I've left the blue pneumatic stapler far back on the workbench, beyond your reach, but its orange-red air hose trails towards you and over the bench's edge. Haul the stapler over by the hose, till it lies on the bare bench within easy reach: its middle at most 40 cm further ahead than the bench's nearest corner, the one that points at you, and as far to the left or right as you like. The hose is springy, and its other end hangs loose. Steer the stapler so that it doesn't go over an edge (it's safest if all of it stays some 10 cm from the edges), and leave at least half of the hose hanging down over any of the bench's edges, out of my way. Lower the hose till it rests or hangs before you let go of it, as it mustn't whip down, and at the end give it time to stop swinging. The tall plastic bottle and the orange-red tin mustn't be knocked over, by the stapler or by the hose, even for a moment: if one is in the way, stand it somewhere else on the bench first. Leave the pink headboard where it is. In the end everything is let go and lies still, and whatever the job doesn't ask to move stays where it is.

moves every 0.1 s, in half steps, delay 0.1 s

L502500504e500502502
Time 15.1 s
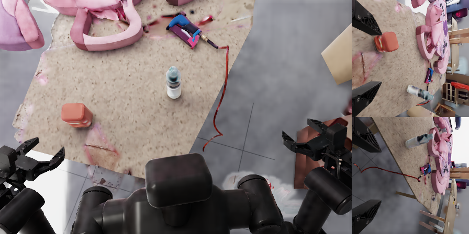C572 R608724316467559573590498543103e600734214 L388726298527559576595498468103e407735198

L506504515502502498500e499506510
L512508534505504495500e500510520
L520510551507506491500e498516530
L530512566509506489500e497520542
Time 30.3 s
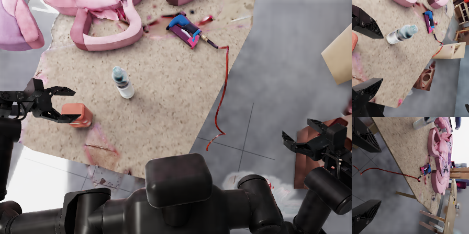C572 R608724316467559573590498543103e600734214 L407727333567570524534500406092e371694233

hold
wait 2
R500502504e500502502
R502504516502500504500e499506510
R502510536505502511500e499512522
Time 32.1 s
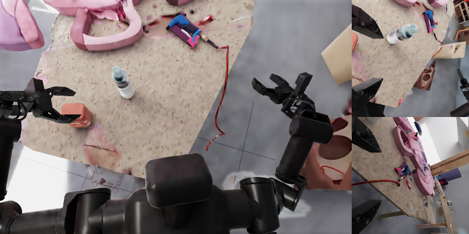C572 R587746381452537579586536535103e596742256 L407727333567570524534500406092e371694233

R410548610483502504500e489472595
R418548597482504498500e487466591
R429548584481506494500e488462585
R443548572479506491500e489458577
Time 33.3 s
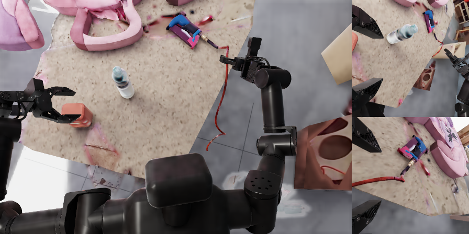C572 R566774417476571567596528505103e590723294 L407727333567570524534500406092e371694233

R508500503e500494504
hold
hold
hold
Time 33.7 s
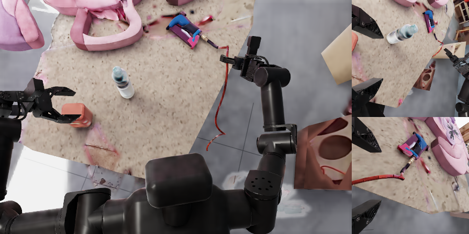C572 R567774418478572566596526503103e589721295 L407727333567570524534500406092e371694233

hold
R499510508500500500495
R496518516500500500495
R490520515500500500495
R490516515500498500492
R490516513500498500492
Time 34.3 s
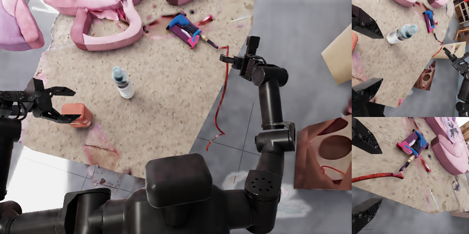C572 R567778421479572566597526503098e587720297 L407727333567570524534500406092e371694233

R490512513500500500492
R491512511500500502492
R493510511500500502492
R493510509500500500492
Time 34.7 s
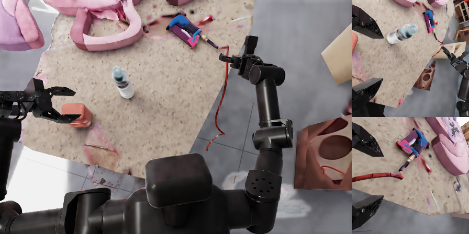C572 R566780423479572566597526503088e585719300 L407727333567570524534500406092e371694233

R491508509500498500492
R491508507500498500492
R493506507500500500492
R493506505500500502492
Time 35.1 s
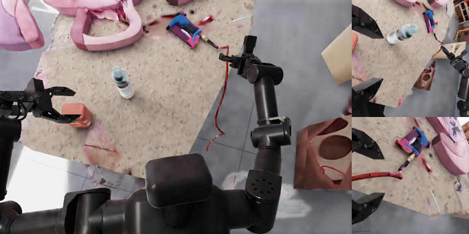C572 R566782425479572566597525503078e583718301 L407727333567570524534500406092e371694233

R493504505500500502492
R495504505500500500492
R493504505500498500492
R494504503500500500492
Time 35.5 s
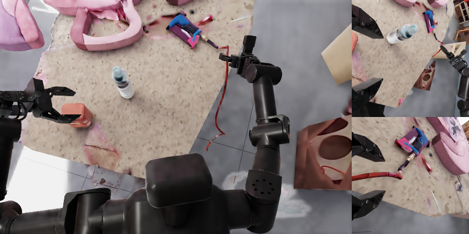C572 R565783425479572566597526503068e582717302 L407727333567570524534500406092e371694233

R496504503500500500492
R494504503500500500492
R496504503500500500492
R493502505500498500492
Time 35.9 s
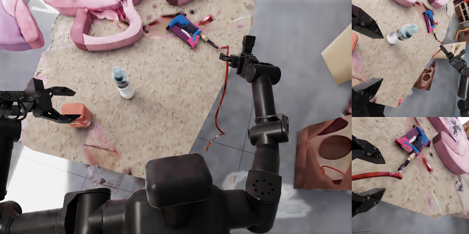C572 R565784426479572566597526503058e581716303 L407727333567570524534500406092e371694233

R494502503500498502492
R493502505500500502492
R496504503500500500492
R494502503500500500492
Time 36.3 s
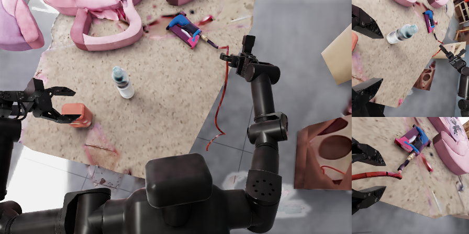C572 R565785427479572566597526503048e580715304 L407727333567570524534500406092e371694233

R494502503500500500492
R494504503502500500492
R494504503502498500492
R496506502500498500492
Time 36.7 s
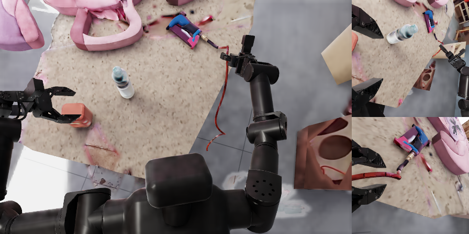C572 R565786428479572567597526503039e579715305 L407727333567570524534500406092e371694233

R496502502498500500492
R494496501500500502492
R494498499500500502492
R498500500500500500492
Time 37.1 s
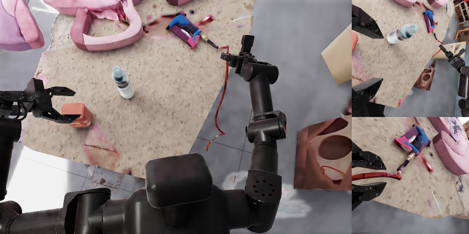C572 R564786428479572566597526503029e578714305 L407727333567570524534500406092e371694233

R498502500500500500492
R498502500500500500492
R498500500500500500492
R498500500500500500492
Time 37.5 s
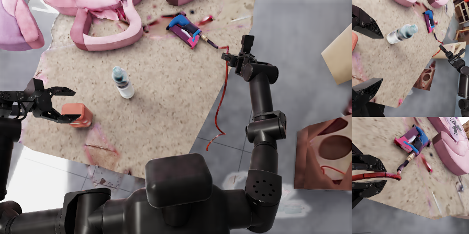C572 R564786428479572566597526503019e578714305 L407727333567570524534500406092e371694233

R498500500500500500492
R498500500500500500494
R500500500500500500495
R500500500500500500495
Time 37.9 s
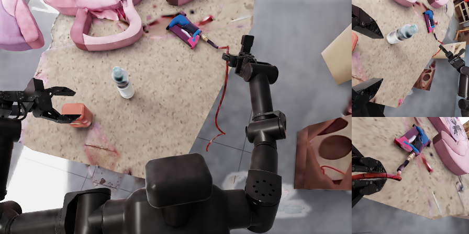C572 R564786428479572566597526503012e578714305 L407727333567570524534500406092e371694233

R500500500500500500495
R500500500500500500506
hold
hold
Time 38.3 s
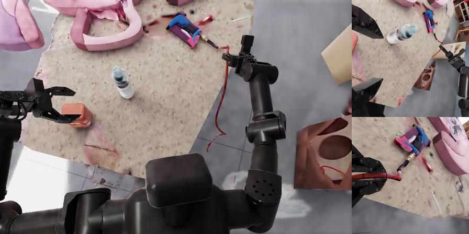C572 R564786428479572566597526503012e578714305 L407727333567570524534500406092e371694233

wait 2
R498498502e500502498
R487496505504500498500e501508494
R471490509508502497500e501518488
R455488509513502495500e500528482
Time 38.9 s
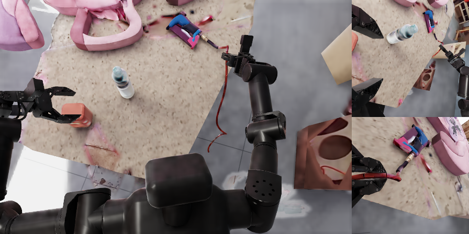C572 R563785428480571568597525502012e578716304 L407727333567570524534500406092e371694233

R435484506514500498500e499534478
R412484493514500502500e499540472
R390484479513502506500e498546466
R372488456511502507500e499550460
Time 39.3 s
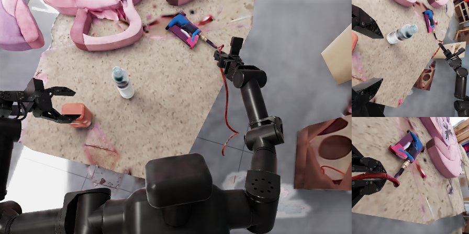C572 R551782429485564575597523500012e578723299 L407727333567570524534500406092e371694233

R359498431505502513500e500550454
R354506404498502518500e500550450
R355512380492504519500e500550446
R358520354483502520500e501546444
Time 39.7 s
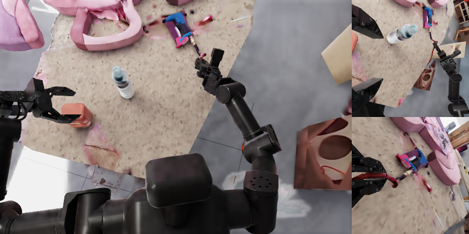C572 R526781414483562577594532494012e578732290 L407727333567570524534500406092e371694233

R365526331475502521500e501544442
R379530314467502520500e503540440
R391532302463498520500e503534440
R405528301462496516500e503530442
